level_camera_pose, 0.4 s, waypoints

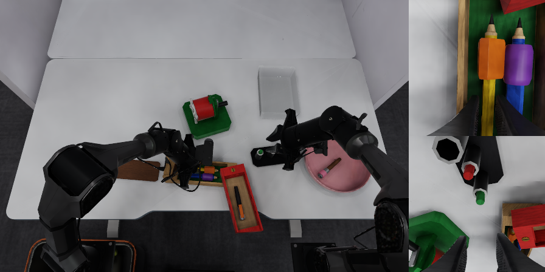R 189 740 303, -45 88 14, -13 9 -99, 26. L -28 852 271, 30 95 -2, -8 0 -100, 14. Camera 876, 0 91 41, 100 0 0
R547685326455588514487509401026 L493713318530595498492500400014

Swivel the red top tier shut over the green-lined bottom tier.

L498698318535593495501494400021
